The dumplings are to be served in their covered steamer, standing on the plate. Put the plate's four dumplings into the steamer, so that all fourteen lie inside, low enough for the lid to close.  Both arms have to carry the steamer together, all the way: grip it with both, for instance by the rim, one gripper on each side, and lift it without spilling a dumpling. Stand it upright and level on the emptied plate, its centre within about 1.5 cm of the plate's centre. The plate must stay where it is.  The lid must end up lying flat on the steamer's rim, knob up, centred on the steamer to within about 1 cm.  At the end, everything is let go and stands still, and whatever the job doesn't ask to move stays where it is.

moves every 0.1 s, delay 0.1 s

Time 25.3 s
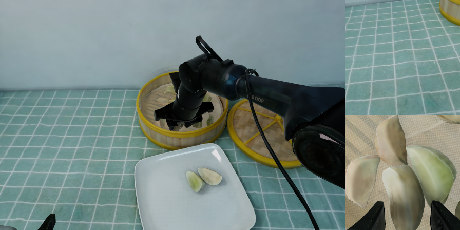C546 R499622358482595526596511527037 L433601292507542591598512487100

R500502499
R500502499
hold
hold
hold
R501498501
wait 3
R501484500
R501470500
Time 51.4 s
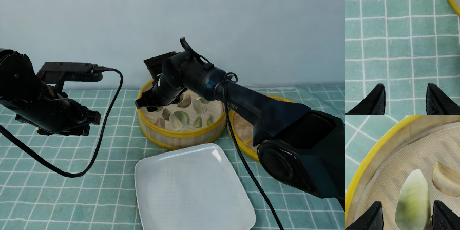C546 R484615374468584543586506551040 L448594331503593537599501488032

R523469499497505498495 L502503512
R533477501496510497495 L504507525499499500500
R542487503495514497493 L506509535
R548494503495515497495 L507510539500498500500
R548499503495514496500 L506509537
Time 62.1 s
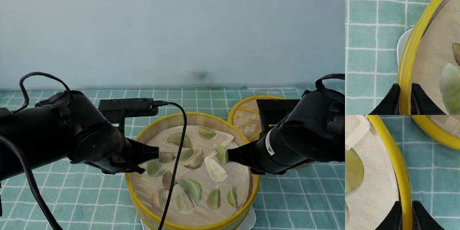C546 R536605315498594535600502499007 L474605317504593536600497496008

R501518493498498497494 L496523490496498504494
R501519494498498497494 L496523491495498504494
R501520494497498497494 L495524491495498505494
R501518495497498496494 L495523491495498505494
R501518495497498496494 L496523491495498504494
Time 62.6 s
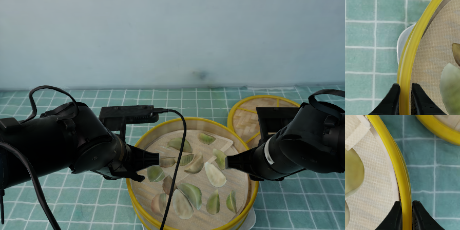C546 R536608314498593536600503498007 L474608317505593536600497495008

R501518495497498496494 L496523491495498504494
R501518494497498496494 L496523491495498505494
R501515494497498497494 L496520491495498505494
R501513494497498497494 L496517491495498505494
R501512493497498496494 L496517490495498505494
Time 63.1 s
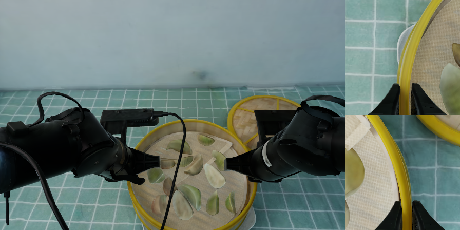C546 R536610315498593536600503498007 L474610317505593537600497496008

R501512493497498496494 L495516490495498505494
R501512493497498496494 L495516490495498505494
R502510494497499497494 L495514490495499504494
R502507495498499497494 L496510492496499503494
R502503497 L496506494497499503494
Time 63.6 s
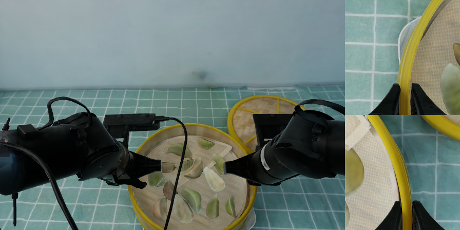C546 R536613314499594535600502498007 L474613316503594535600498496008

R502502498 L496504495498499502494
L496503496
L496502497
L497501498
L497501499
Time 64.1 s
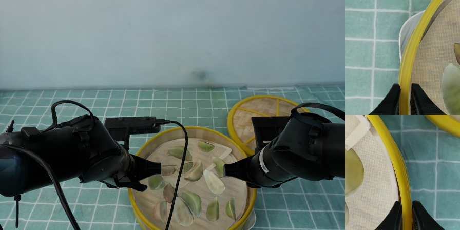C546 R536613313500594534600501499007 L474614315502594534600499497007

L498501499
L498501499
L498500499
L498500499
L498501500
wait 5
R500500500500499500523 L499500500499500501523
R500500500500499500523 L499500500499500501523
R500500500500500500516 L499500500500500500516
R500501498499503501500 L504499502
R500502498499503502500 L505499503501499497500
R500502498499503501500 L505499503501499497500
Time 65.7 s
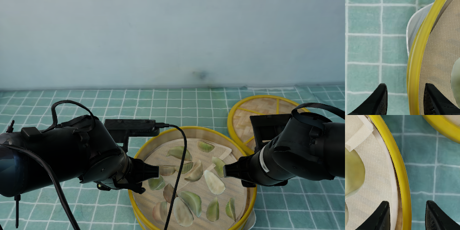C546 R536613314500594535600499503028 L472614314499595532600503495029

R500501498 L504499502
R500488498 L503484501
R500475498 L502469501
R502466501 L495459500
R504465503 L487457498
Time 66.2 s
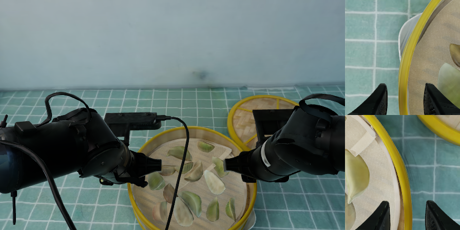C546 R536608314500593536600501499028 L474609315502594534600500496029

R510476510498498500500 L473468496501500501500
R515486516497498499500 L462478496503500502500
R513495513497498499500 L468487497503500502500
R514501518498498499500 L465493496502501502500
R517507523497498499500 L461494497502501502500
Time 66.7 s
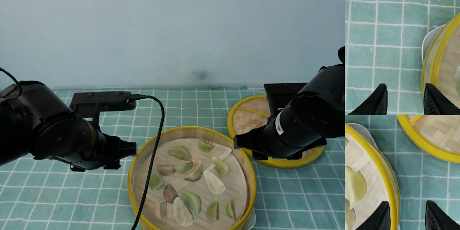C546 R540599319500594535600500500028 L464598316501593537600500497029

R520509528497498499500 L457494497503502501500
R521510533497497500500 L472495498503502500500
R521510536498496500500 L488497498
R519509534498496500500 L498498499
R520508534499496500500 L500498499
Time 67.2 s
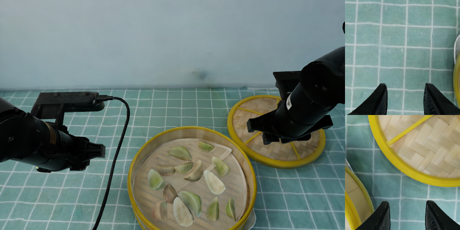C546 R549602330500595530600499502028 L452597315500592539600502497029

R521508536499497501500 L500498499
R520508533498497501500 L501498498
R520510534498497501500 L500499499
R520512532498497500500
R519513529497497500500
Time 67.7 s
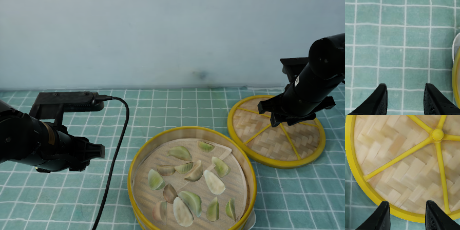C546 R559605346499596528600499506028 L452596315501592540600501496029

R513510518497498500500
R510510514497498500500
R508510513
R509511513
R508511511
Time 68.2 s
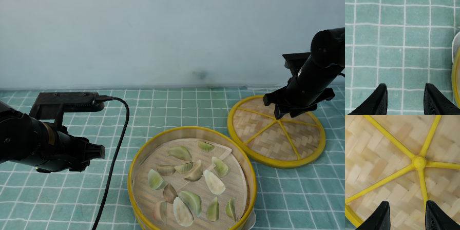C546 R563608352499596526600499507028 L452596315501592540600501496029

R506509509
R505508509
R505507508499499501500
R505507508
R505507507
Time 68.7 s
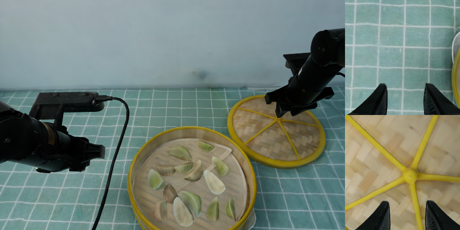C546 R566610356499597526600499508028 L452596315501592540600501496029

R504506505
R502505503
R501504502
R500504501
R500504500
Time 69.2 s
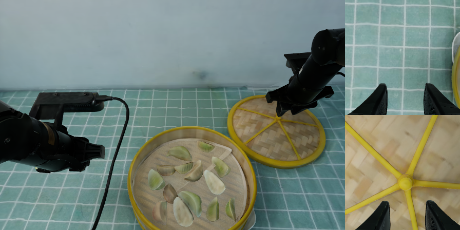C546 R567611357498597526600500508028 L452596315501592540600501496029

R500503500
R500503500
hold
hold
hold
hold
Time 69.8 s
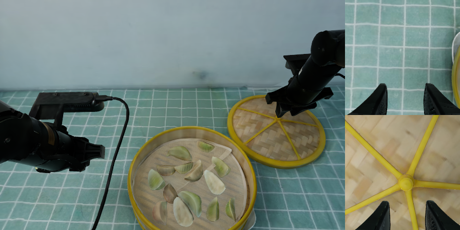C546 R567612357498597525600500508028 L452596315501592540600501496029

hold
R500507505
R500514511
R500518512
R499518512
R499515509
R499513507
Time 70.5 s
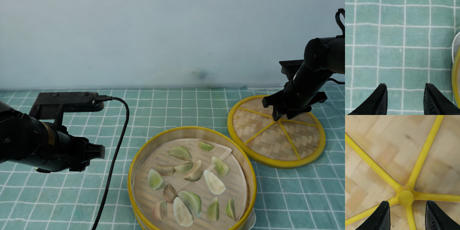C546 R567618360498597523600500508028 L452596315501592540600501496029

R499512506
R500514503
R500512501
R500508500
R500505500500499500472
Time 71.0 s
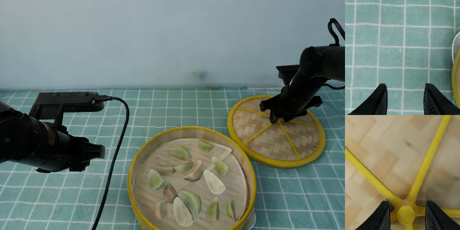C546 R567622361498597524600500508028 L452596315501592540600501496029

R500504500500499500472
R501504499500499499485
R501503499500499499486
R501503499500499499486
R501504498500499499486
R501498498
R501493498
R501482498
R500472498
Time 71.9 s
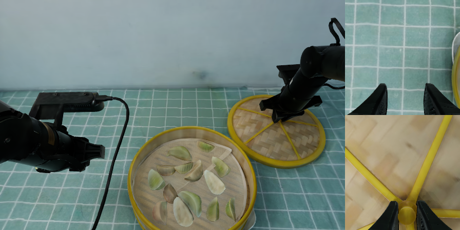C546 R567622362497597525600501508015 L452596315501592540600501496029

R500458499
R500448501
R500457504503500500490
R500472503503500500490
R500484502
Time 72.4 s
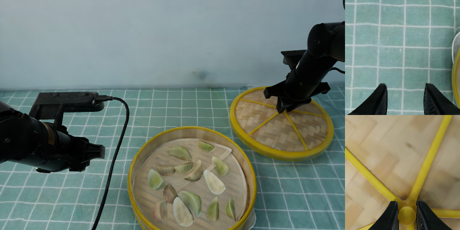C546 R567611361498598522600501509015 L452596315501592540600501496029

R500489501
R500489502
R500489502503500500490
R500490502
R500492502
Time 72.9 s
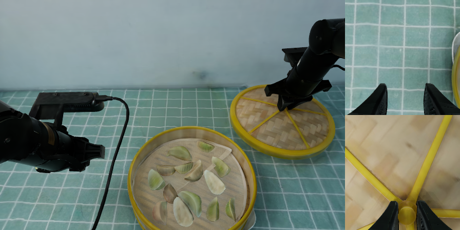C546 R567609361497597523600501509015 L452596315501592540600501496029

R500496502
R500498501
hold
hold
R499485499500497500490
R498470497500493499490
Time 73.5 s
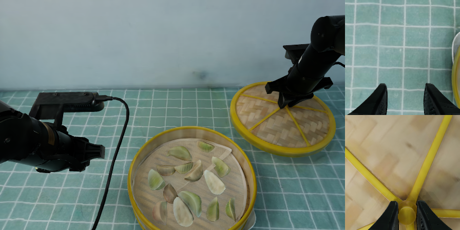C546 R567608361497597524600500509015 L452596315501592540600501496029

R491458492500490499490
R484454486500488500490
R474465479499486501490
R466476475499484501490
R470488479498487501490
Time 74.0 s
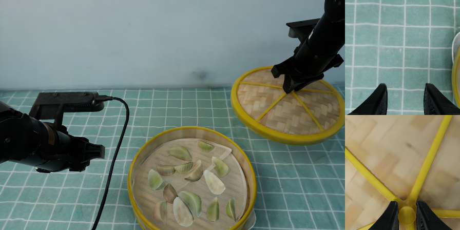C546 R563591357495597525597499522015 L452596315501592540600501496029

R469497478498489501490
R466503475497489500490
R466505474497490500490
R464506472498489500490
R464506472498490501490
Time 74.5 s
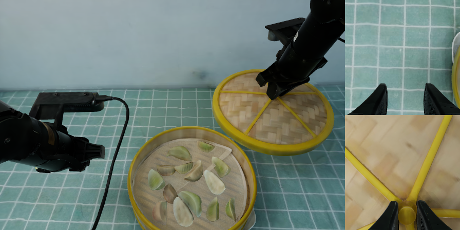C546 R549589347491597522592499539015 L452596315501592540600501496029

R466505475499491501490
R465505477500491501490
R463505476501491501490
R465505477501492501490
R464505476500492501490
